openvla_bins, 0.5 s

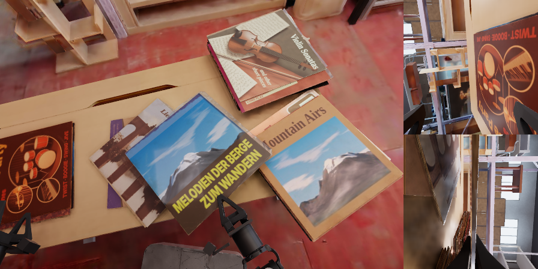R 54 172 619, -49 -74 45, -14 -44 -88, 4. L -516 211 637, 3 -79 62, 9 62 78, 90. Camera 725, -10 -38 -92

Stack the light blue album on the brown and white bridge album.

82 121 137 128 126 123 0 128 128 128 128 128 128 254
